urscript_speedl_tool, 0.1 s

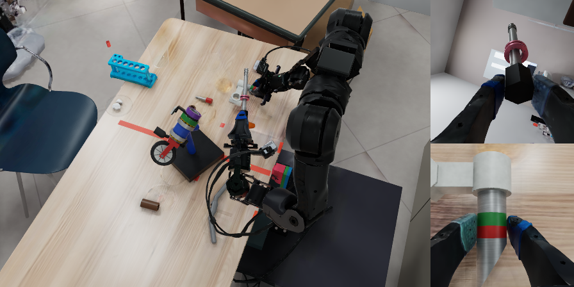R 127 1199 1028, -68 66 33, 37 -8 93, 24. L 74 999 763, 7 -34 94, 18 93 33, 21. Camera 1240, 0 83 56, 100 0 0

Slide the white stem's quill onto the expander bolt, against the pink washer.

speedl(in_tool([0.094, -0.022, -0.035, 0.14, 0.67, -0.83]), a=5) # right
rq_move(255) # right
speedl(in_tool([0.024, 0.118, 0.047, 0.17, -0.88, -0.36]), a=5) # left
rq_move(255) # left
